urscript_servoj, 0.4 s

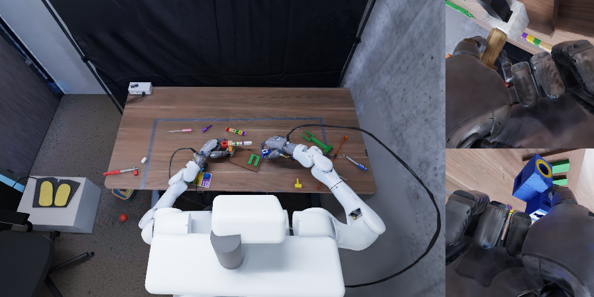R joints -63 -59 -11 -119 -26 6 30, 466 -156 113, -3 25 -97, -98 -22 -3, 25, tips -51 -148 238, -49 -183 239, -25 -147 137, -3 -149 133, 15 -155 126. L joints 51 31 31 -75 12 -29 5, 529 28 72, 8 -86 -50, 100 9 0, 19, tips -69 152 225, -70 181 226, -35 153 129, -16 156 127, 5 164 120. Camera -160 41 1321, 48 2 -88, -1 -100 -2
servoj([-1.0940, -1.0362, -0.1902, -2.0702, -0.4619, 0.1074, 0.5239]) # right
rq_move(188) # right
set_thumb([-0.051, -0.148, 0.238]) # right
set_index([-0.049, -0.183, 0.239]) # right
set_middle([-0.025, -0.147, 0.137]) # right
set_ring([-0.003, -0.149, 0.133]) # right
set_little([0.015, -0.155, 0.126]) # right
servoj([0.8932, 0.5366, 0.5464, -1.3130, 0.2011, -0.5016, 0.0941]) # left
rq_move(202) # left
set_thumb([-0.069, 0.152, 0.225]) # left
set_index([-0.070, 0.181, 0.226]) # left
set_middle([-0.035, 0.153, 0.129]) # left
set_ring([-0.016, 0.156, 0.127]) # left
set_little([0.005, 0.164, 0.120]) # left

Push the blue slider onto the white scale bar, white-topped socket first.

servoj([-0.9614, -0.9094, -0.3022, -2.0929, -0.5567, -0.1116, 0.5908]) # right
rq_move(255) # right
servoj([0.8912, 0.5351, 0.5495, -1.3114, 0.2011, -0.5015, 0.0899]) # left
rq_move(255) # left
